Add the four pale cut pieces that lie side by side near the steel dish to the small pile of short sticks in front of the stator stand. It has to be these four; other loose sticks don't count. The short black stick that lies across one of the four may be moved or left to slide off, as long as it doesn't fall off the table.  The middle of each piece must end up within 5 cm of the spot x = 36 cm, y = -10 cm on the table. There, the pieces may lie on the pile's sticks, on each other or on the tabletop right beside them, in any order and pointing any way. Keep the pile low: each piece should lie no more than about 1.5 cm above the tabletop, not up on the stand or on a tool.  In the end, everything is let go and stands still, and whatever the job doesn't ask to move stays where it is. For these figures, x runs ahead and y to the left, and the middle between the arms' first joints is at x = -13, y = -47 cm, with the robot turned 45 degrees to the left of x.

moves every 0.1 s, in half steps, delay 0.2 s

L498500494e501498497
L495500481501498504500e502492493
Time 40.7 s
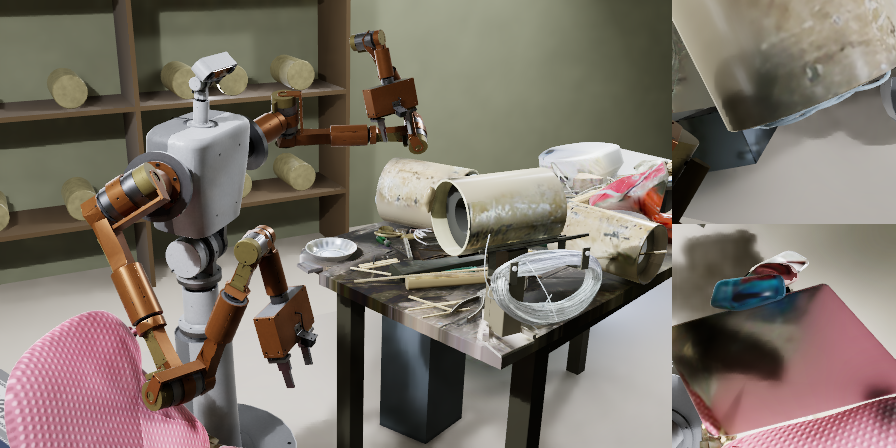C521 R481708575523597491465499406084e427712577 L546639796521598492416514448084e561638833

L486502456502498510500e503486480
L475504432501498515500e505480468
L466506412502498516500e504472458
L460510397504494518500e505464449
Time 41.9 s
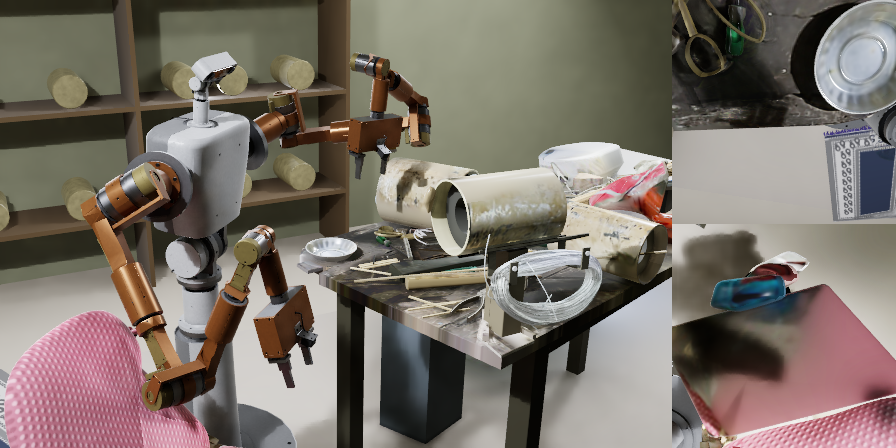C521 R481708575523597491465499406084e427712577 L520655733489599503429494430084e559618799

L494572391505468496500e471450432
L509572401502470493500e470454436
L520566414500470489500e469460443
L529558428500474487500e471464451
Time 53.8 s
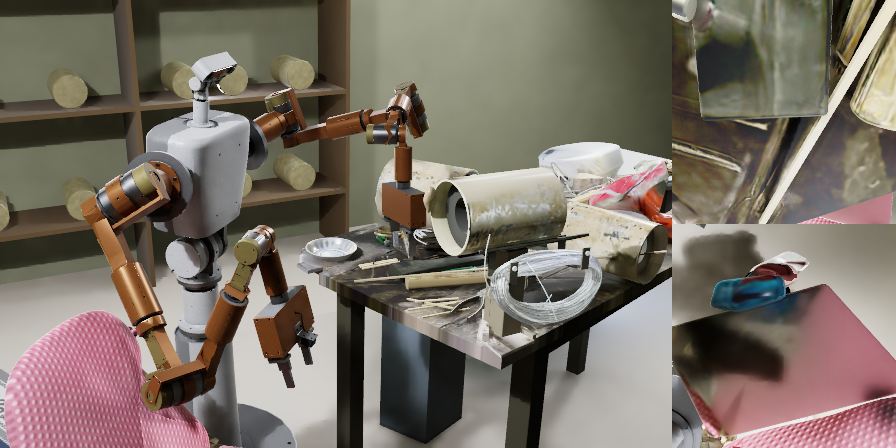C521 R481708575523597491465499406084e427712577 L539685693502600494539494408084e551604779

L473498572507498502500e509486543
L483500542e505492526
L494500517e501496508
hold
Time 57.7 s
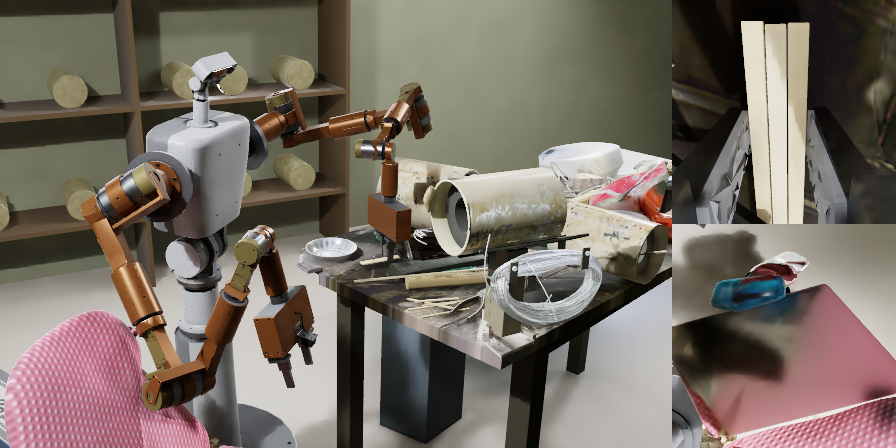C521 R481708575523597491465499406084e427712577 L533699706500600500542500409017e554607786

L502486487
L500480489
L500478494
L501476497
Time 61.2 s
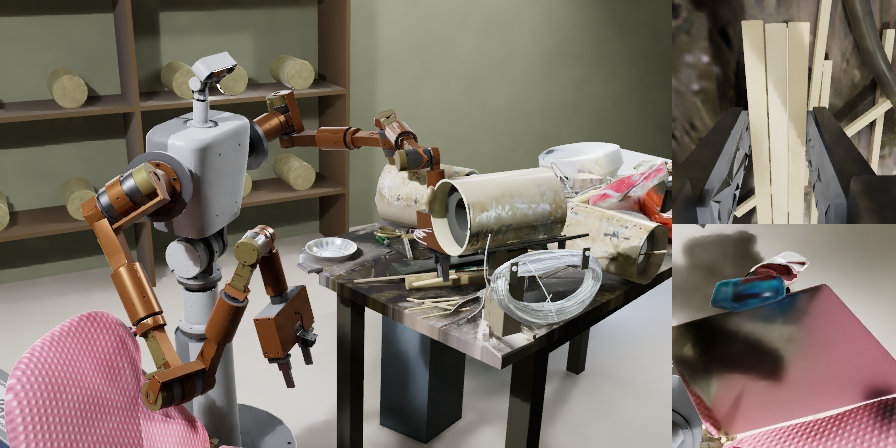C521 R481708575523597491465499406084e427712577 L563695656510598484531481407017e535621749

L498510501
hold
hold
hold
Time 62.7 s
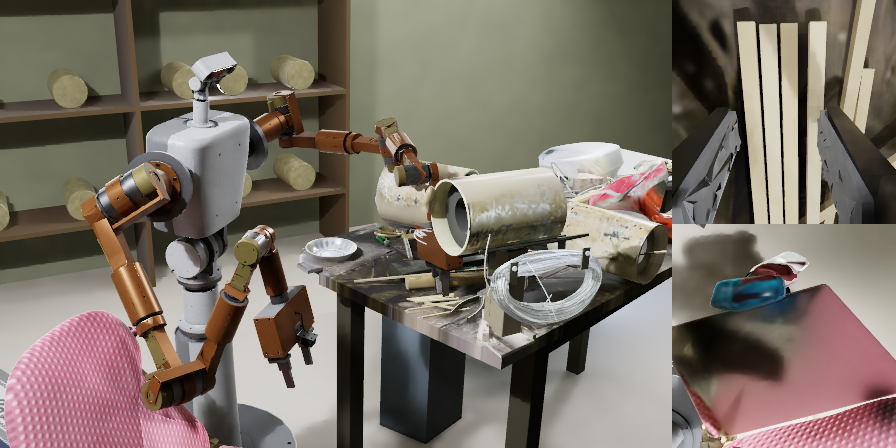C521 R481708575523597491465499406084e427712577 L562699656510598484531481407026e535624749

L502474499
L500474500
L498474501500500500540
L500472500500500500540
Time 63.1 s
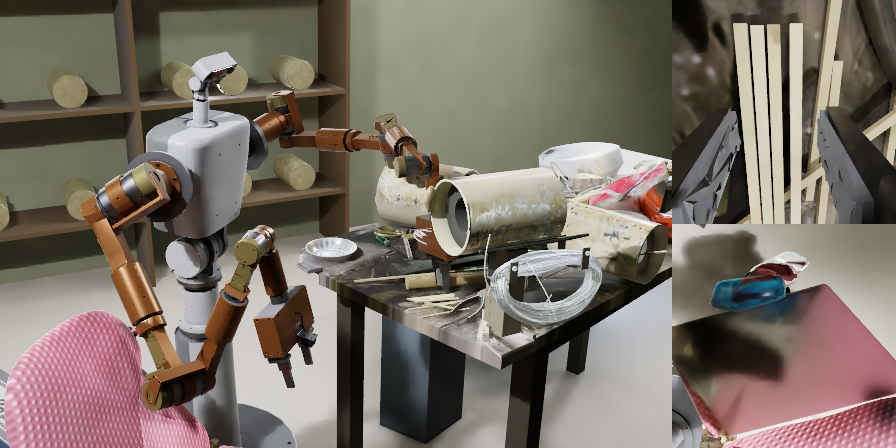C521 R481708575523597491465499406084e427712577 L562694656510598484531481407026e535621749

L502472499500500500539
L500474500500500500518
L500474500500500500505
L500474500
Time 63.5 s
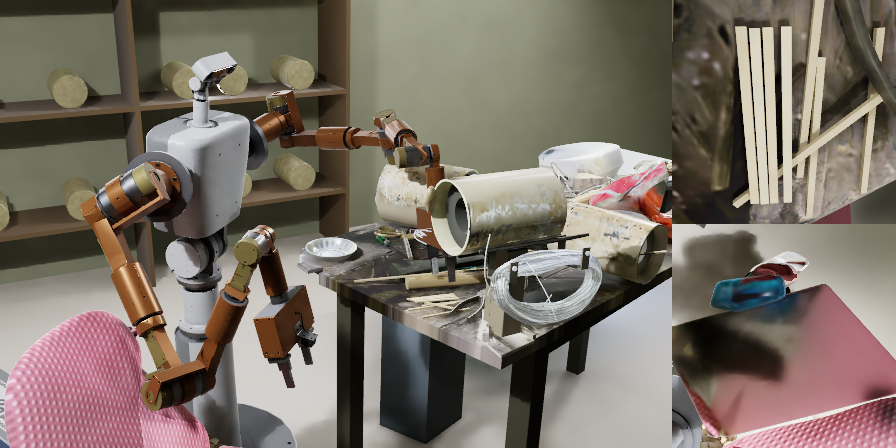C521 R481708575523597491465499406084e427712577 L562687656510598484531481407084e534618749

L500484500
L500494500
hold
hold
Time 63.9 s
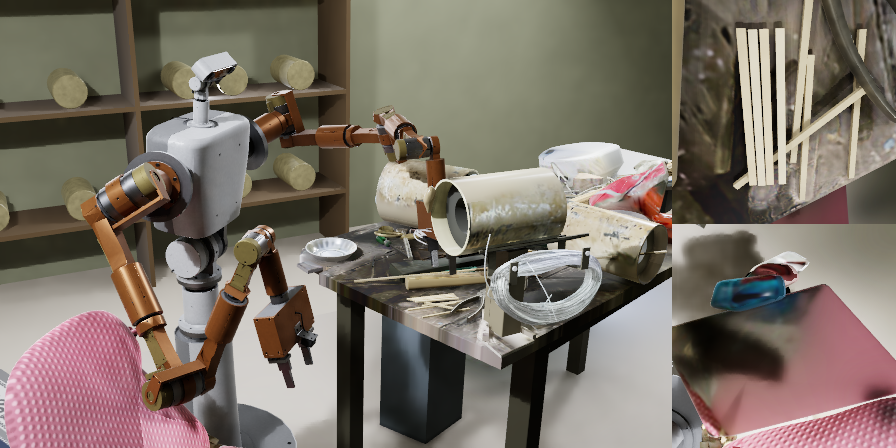C521 R481708575523597491465499406084e427712577 L562685656510598484531481407084e534617749

hold
hold
hold
hold
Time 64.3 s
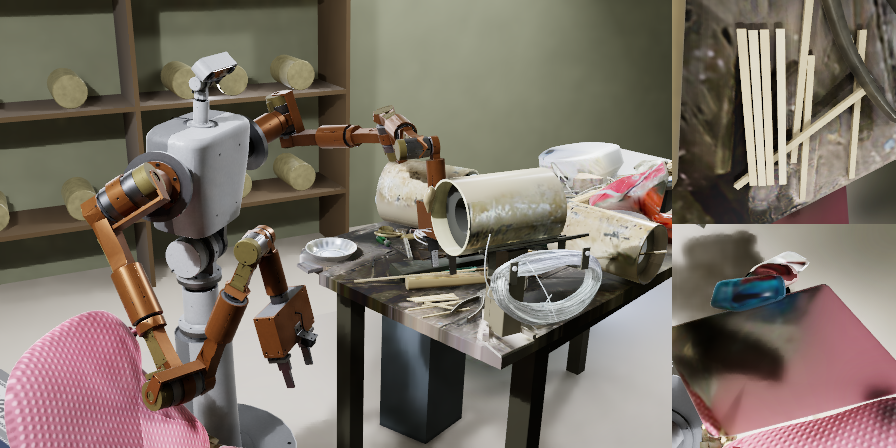C521 R481708575523597491465499406084e427712577 L562685656510598484531481407084e534617749

hold
hold
hold
hold
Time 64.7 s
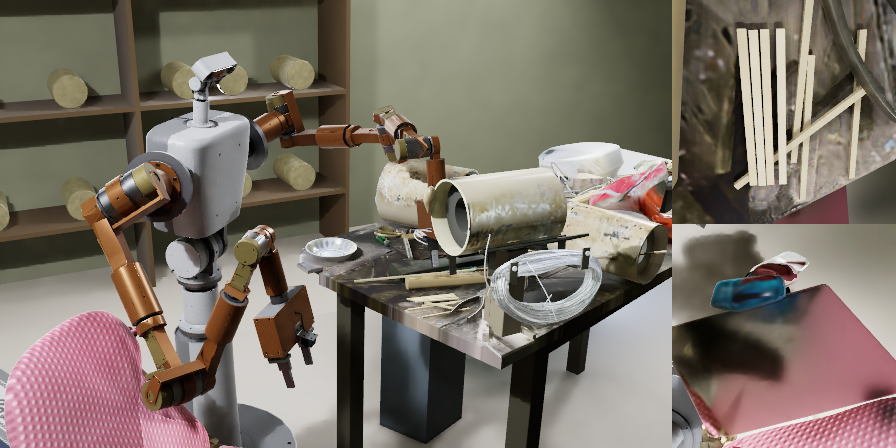C521 R481708575523597491465499406084e427712577 L562685656510598484531481407084e534617749

hold
hold
hold
hold
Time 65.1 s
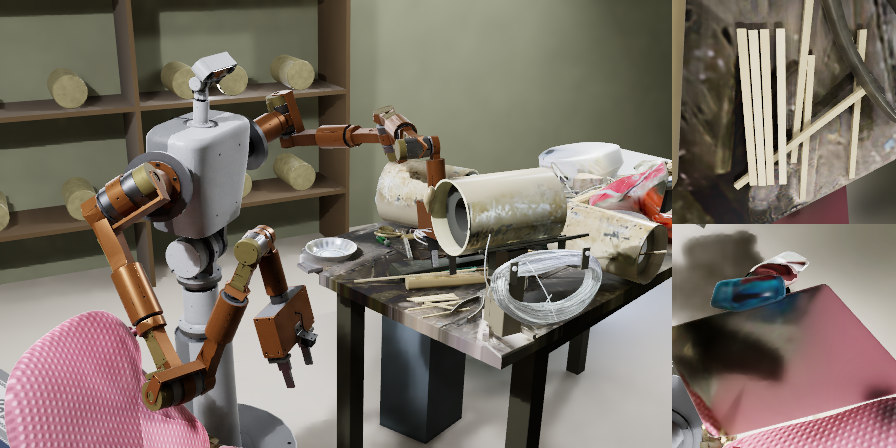C521 R481708575523597491465499406084e427712577 L562685656510598484531481407084e534617749

done
